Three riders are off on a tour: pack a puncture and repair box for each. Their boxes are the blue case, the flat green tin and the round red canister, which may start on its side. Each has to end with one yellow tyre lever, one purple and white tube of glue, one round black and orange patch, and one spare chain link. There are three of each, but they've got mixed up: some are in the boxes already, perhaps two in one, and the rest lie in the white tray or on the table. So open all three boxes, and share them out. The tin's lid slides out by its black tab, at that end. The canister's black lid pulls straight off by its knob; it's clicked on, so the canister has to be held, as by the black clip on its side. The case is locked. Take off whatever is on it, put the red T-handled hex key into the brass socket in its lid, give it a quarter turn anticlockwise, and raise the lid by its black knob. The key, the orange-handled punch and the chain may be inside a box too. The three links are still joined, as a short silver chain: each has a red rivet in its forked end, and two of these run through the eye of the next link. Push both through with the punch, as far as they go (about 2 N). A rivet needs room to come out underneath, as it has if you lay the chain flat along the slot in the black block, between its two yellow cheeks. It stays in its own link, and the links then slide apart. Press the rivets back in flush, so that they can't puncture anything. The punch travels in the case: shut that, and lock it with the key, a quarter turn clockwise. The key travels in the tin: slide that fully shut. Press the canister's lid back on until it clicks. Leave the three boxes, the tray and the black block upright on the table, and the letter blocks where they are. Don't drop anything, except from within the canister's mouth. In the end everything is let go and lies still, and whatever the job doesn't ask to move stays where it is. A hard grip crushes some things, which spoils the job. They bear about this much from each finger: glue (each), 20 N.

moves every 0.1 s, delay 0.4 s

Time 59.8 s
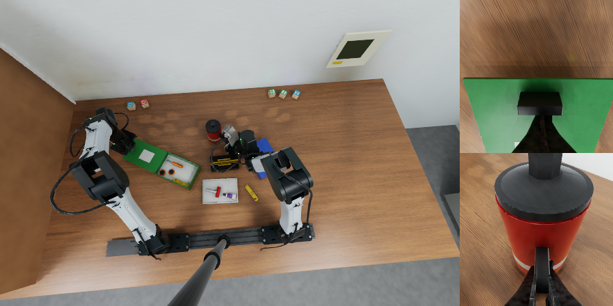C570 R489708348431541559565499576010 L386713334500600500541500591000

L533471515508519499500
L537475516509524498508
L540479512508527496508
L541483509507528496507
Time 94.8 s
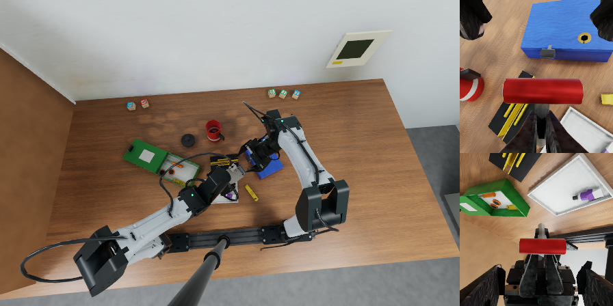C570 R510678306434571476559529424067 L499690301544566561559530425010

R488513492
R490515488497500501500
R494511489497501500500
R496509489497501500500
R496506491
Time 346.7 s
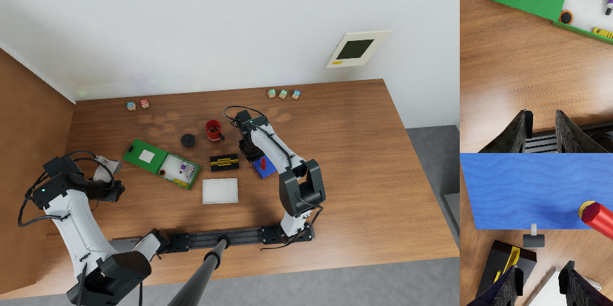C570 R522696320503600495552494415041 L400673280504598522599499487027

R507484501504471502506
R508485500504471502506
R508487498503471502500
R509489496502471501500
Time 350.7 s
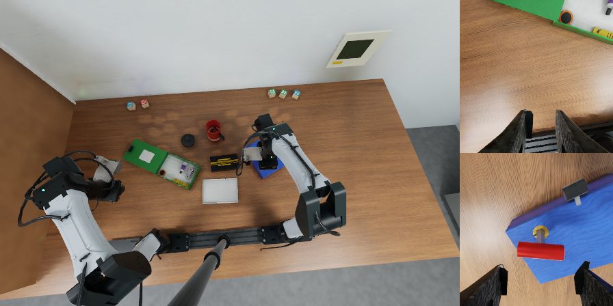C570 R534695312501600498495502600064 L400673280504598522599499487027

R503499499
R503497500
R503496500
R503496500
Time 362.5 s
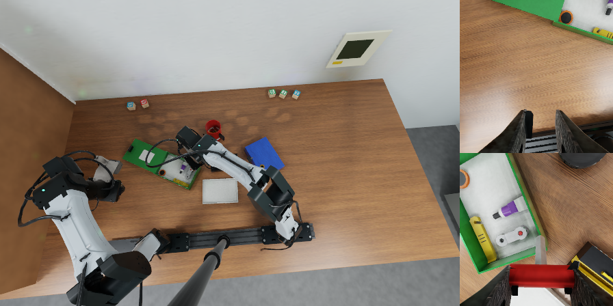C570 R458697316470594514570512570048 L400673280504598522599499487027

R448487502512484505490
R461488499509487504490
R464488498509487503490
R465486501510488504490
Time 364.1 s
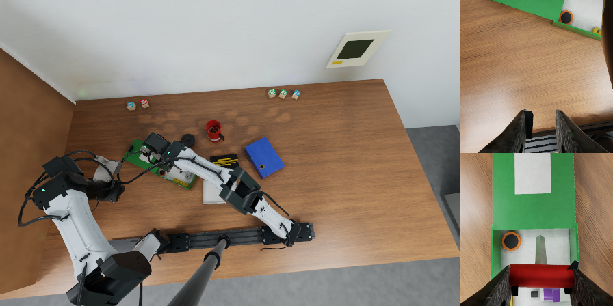C570 R427698318455587520544502590048 L400673280504598522599499487027

R494499492502497499490
R494498492502497499490
R494497493502497500490
R494496493502497500490
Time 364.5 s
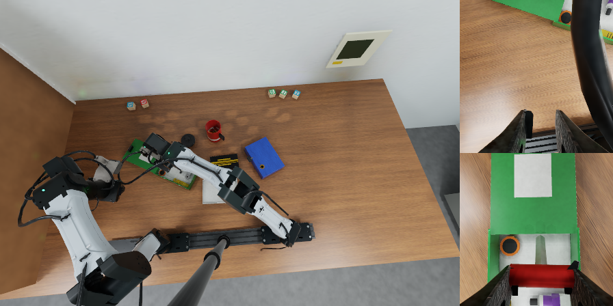C570 R426700318454587520543501590048 L400673280504598522599499487027

R495497494502497500490
R497497497
R499497500
R500497502
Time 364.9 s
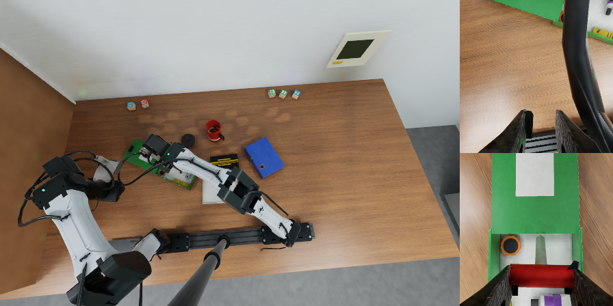C570 R425701317455587520542501591048 L400673280504598522599499487027

R500497502
R500497501
R500497501
R500497501
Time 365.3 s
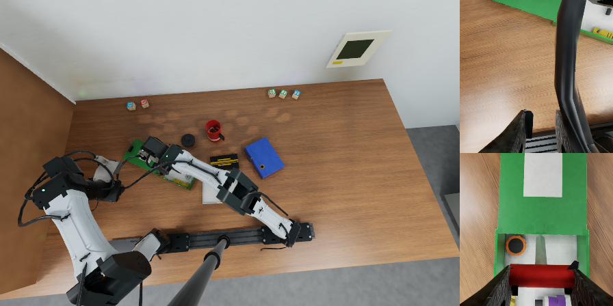C570 R425701316455587520540500592048 L400673280504598522599499487027

R500498501
R500498501
R500498501
R500498501
R505503497500500500509
R510509493
R510515493
R505508496
R498500501502500503500
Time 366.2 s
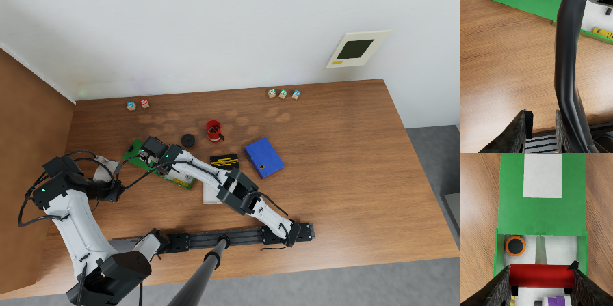C570 R424701316454586521540499592048 L400673280504598522599499487027

R497503501
R501507500
R505511499
R511515496
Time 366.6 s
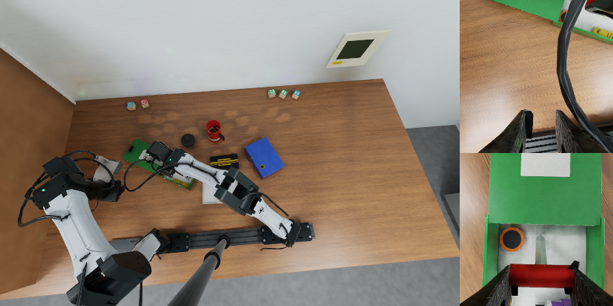C570 R426709315455587520540500592048 L400673280504598522599499487027

R515515495
R515513493498501497500
R517516492497500496500
R517519491497500496500
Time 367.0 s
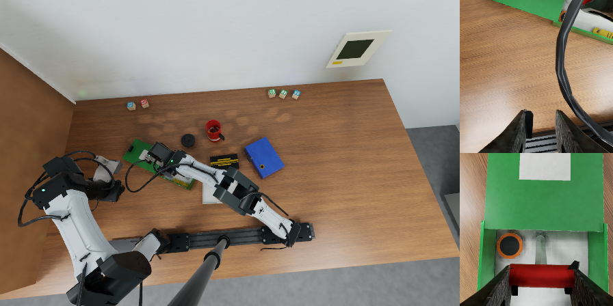C570 R425711315452585522540499592048 L400673280504598522599499487027

R518522491497500495500
R518522491496500494500
R518524491495500494500
R517525492496500494500
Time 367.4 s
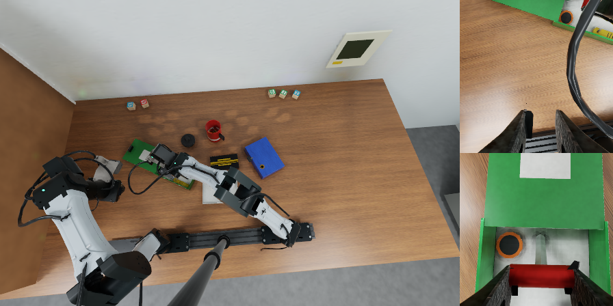C570 R426712315450583523540499592048 L400673280504598522599499487027

R516526492496500495500
R517528491495500494500
R517529491495500494500
R517529491495500493500
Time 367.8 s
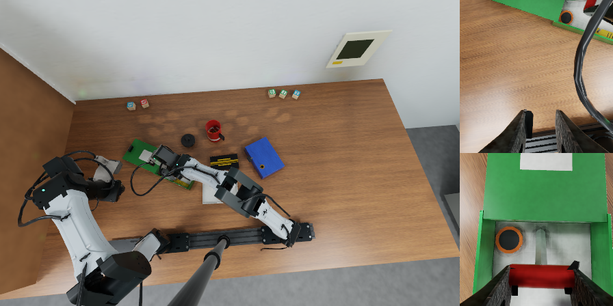C570 R427713314450583523540498592048 L400673280504598522599499487027

R517528492495500493500
R516527492495500493514
R516527492495500493509
R511520495496500495500
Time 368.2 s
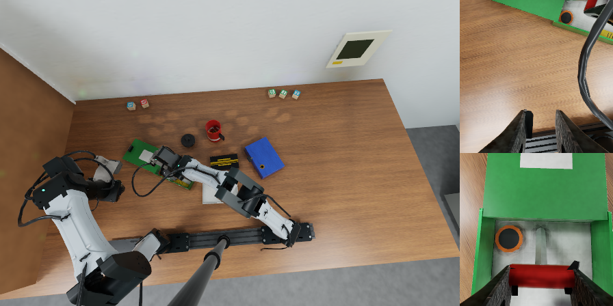C570 R428713314449583524540498592048 L400673280504598522599499487027

R508516497497500496500
R507514498497500497500
R505510499
R503504500
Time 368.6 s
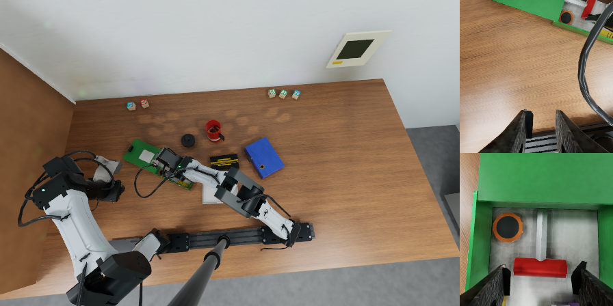C570 R430716312452585522540499592058 L400673280504598522599499487027

hold
hold
hold
hold
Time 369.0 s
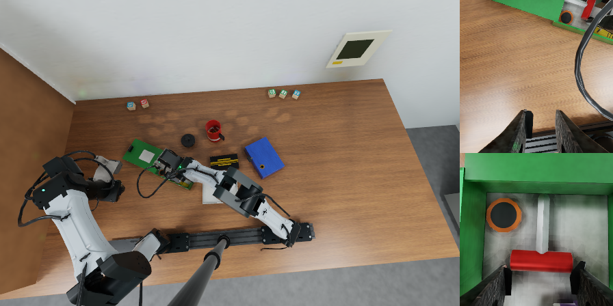C570 R432720312455587521540499592057 L400673280504598522599499487027

R496496502 L497504507499495500500
R493492504 L494507514499491500500
R488477505 L490513523498484499495
R483461507502500503500 L488517529496479498495
R488449507502501505500 L487516529496477498495
R494443506503502505500 L487512528497477499500
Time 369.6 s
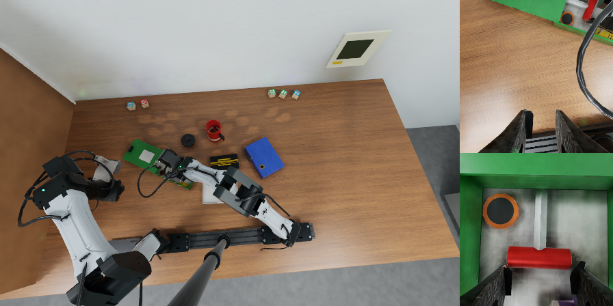C570 R433721311457588519540499592057 L399673281502597523600500490027

R501440505502502505500 L487507526498479501500
R509437506503504508500 L487506526499480501500
R517437507504506509500 L487507525499481501500
R530448502502508507500 L487507526499481501500
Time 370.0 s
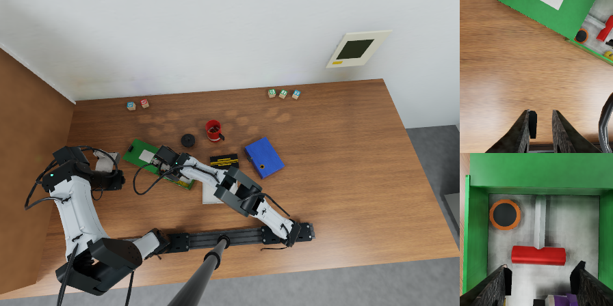C570 R434717311462591517540500592057 L396680290501598519600497509020

R523465500501507505500 L490505520499486501500
R525474498500507504500 L490505520500486501495
R529476496499507503500 L489505522500485502495
R536472496499508504500 L487507526500484502500
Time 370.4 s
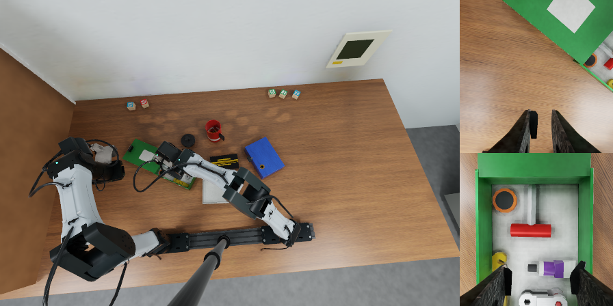C570 R440706312461590518543500590057 L394682296499598518597497524020

R524468499501507505500 L490505520499487502500
R524469498501507505500 L490506520499486501495
R528473495500507504500 L489506523500485502495
R537475494499508503500 L488508526500484502500
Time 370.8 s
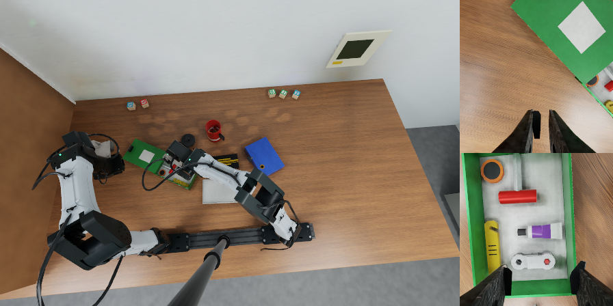C570 R453704310465592518550502587057 L391685303496599517592497539016

R527475498500507504500 L490507520500487502500
R526474497500506504500 L490506520500486502500
R529476495500506503500 L489506523500485502500
R537477493499508502500 L487508527500484502500
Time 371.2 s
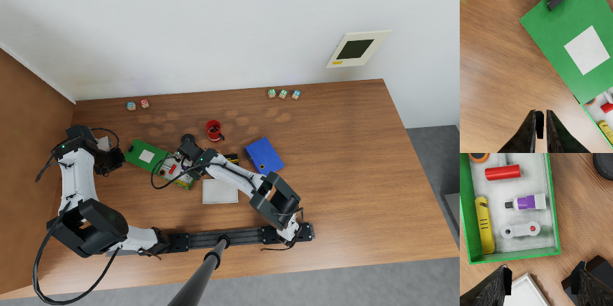C570 R464700309467593519556503583057 L388688309494599515586497551012

R525477497501506503500 L490508521500487502500
R525477497501506504500 L490508520500487502500
R530479495500506503500 L489507522500486503500
R538479493500508502500 L488509527500484503500
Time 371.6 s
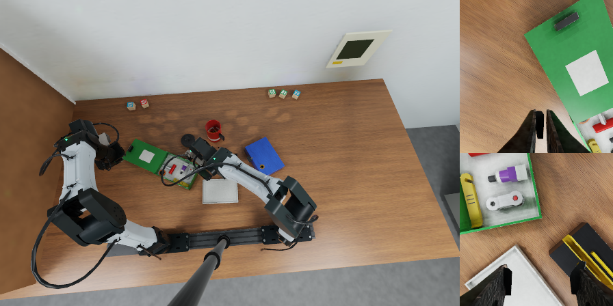C570 R476697308470594518561504579057 L386691315492599514578497562012

R526479497501506503500 L491508521500487502500
R525480496502505503500 L491509520500486502495
R530482495501505502500 L489508522500485503495
R538482493500506501500 L488510525500484503500
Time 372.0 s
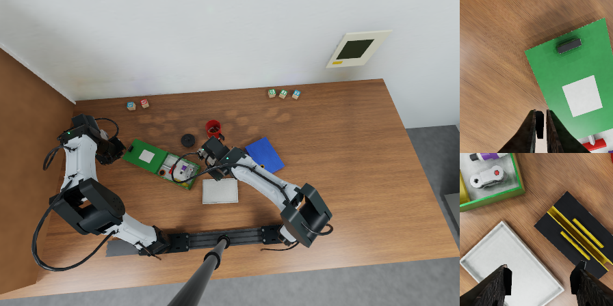C570 R488694307473595518567505574057 L383693321490599513570498572012

R526482497502504502500 L491510518499487502500
R525483496502504502500 L492510517499487502500
R530484494501504502500 L491510519499486502500
R538483494501506501500 L490511524500484503500
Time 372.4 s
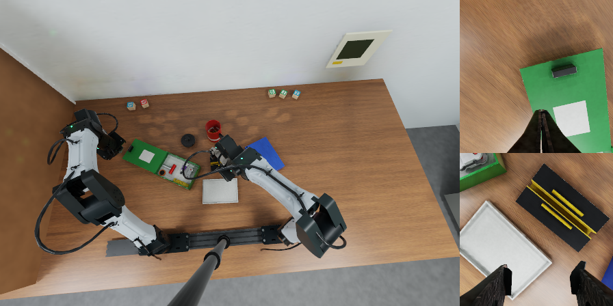C570 R499691305476595518573505568057 L380696328488598512560497580004

R526483497503503502500 L493511517499487502500
R525484496503503502500 L495513511499490502496
R530485494502503501500 L496514507499493502500
R537484493501505501500 L495517508499494503500
